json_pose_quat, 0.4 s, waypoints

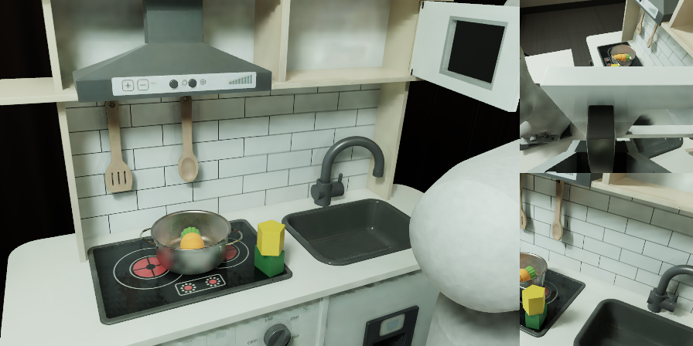R 172 -206 334, 17 53 -83, 96 -29 1, 13. Camera -196 347 397, 83 -40 -39, -42 -91 4
{"arm": {"position": [0.172, -0.206, 0.334], "rotation": [0.167, -0.767, -0.573, -0.236], "gripper": 0.013}}

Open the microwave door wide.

{"arm": {"position": [0.167, -0.244, 0.336], "rotation": [0.189, -0.717, -0.637, -0.212], "gripper": 0.007}}
